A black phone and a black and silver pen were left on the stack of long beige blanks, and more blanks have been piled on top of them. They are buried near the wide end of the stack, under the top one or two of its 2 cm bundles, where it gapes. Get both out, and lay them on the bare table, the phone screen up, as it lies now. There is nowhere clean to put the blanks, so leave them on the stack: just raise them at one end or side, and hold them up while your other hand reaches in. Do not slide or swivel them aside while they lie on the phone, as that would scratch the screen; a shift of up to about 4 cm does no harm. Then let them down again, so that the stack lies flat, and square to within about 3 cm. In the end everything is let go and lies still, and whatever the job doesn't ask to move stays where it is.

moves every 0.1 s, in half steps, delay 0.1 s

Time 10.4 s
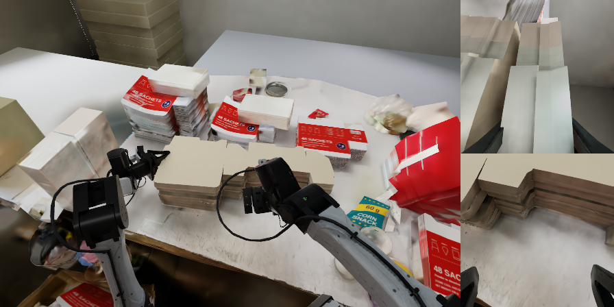C547 R526644344491575565599500515098 L441670405572520566511402518046

R483506519512508500500 L512334493530506513490
R483510514509506500500 L513332495533508513490
R487510514506506499500 L513334495535508512490
R500504512504508500500 L513340495537508513490
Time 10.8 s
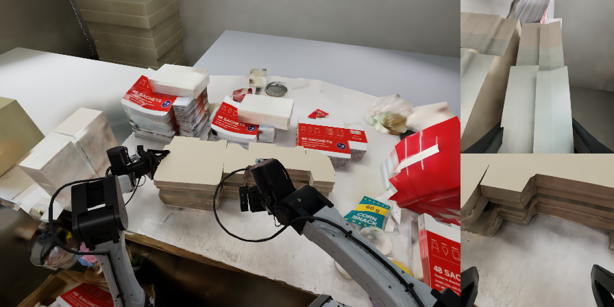C547 R524645345490574567599500515098 L441669405572523566512403521046

R507500512504508500500 L512348493538508510490
R508500509503506498500 L512348493537508509490
R507500508503506498500 L512346493538508510490
R506502506 L512350493537508509490
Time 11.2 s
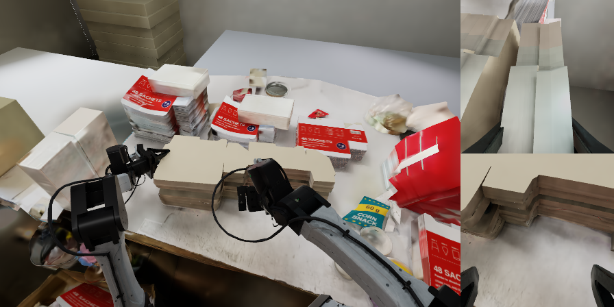C547 R524644346492572569599500512098 L441666405572523566515403518046

R477514508506502499500 L514338492532508512490
R473514506 L513356490527506507490
R449522508507496501500 L517346490525506511490
R435518512511496503500 L521342488524504514490
